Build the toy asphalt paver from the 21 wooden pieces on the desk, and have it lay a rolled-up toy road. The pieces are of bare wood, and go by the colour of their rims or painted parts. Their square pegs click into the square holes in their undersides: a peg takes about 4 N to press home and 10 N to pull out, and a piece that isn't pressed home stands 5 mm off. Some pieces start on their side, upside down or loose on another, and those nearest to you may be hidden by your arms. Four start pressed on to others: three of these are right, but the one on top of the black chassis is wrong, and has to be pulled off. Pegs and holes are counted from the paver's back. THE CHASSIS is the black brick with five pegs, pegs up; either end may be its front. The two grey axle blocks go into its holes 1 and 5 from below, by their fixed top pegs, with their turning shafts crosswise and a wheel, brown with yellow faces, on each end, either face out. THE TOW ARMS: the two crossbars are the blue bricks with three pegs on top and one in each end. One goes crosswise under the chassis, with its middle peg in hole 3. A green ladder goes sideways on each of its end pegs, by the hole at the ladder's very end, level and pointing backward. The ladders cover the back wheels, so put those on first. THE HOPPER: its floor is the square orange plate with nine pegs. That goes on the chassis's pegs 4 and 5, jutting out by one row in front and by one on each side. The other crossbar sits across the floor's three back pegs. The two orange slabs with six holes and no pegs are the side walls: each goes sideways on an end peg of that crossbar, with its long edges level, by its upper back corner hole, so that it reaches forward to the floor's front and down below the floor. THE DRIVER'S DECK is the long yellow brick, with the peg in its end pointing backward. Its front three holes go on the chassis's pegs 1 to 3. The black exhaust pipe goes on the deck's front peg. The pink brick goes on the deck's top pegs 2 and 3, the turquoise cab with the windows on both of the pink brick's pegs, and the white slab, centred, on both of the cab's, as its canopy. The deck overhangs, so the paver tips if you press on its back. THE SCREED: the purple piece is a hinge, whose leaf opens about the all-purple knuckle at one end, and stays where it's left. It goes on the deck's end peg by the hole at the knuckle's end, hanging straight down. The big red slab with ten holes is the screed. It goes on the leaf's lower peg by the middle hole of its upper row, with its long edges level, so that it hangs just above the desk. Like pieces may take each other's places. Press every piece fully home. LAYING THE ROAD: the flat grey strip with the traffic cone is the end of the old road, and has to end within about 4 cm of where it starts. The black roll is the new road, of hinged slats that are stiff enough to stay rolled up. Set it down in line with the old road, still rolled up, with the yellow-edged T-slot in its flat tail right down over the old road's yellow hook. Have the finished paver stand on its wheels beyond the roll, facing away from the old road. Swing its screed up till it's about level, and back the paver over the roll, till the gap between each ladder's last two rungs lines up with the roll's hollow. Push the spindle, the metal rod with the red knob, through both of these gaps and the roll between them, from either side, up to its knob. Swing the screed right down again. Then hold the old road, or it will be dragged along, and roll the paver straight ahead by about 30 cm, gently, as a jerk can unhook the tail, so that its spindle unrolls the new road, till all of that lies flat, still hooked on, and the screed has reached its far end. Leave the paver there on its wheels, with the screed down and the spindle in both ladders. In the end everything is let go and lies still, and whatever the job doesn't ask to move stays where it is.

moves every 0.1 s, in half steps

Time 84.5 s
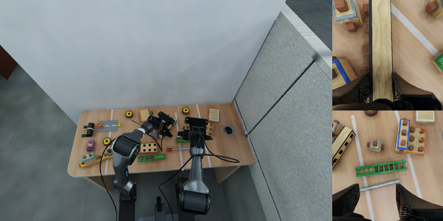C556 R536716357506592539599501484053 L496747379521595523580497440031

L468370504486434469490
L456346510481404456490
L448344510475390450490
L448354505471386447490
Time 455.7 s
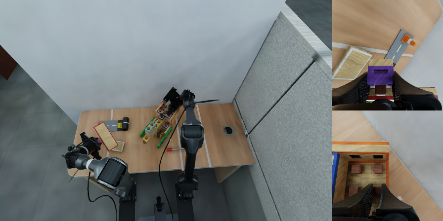C556 R505732414459587527555500584013 L406725352508573567454443568031

L601472497509600579490
L598476492510600581490
L596480489510600581490
L592484482512600580490
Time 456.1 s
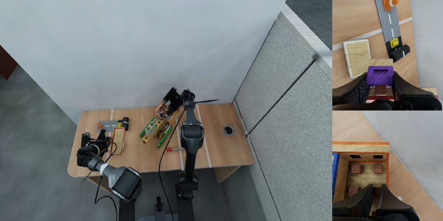C556 R505732414459587527555500584013 L420721352511574566515433573031

L588488477513600579490
L585492472514600581490
L581496469514600581490
L578500467516598580490
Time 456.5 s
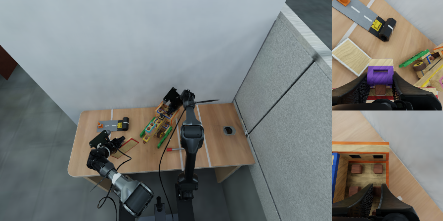C556 R505732414459587527555500584013 L436719347514575565581454536031

L572502465516598580490
L568506461516598580490
L562508459517598582490
L560520468517596566490
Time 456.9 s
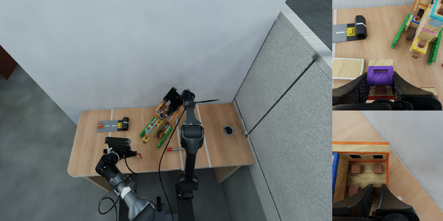C556 R505732414459587527555500584013 L447719341515576564598495482031

L556530477515596549490
L559550511506578511490
L565562544498562480490
L558560560495532473490
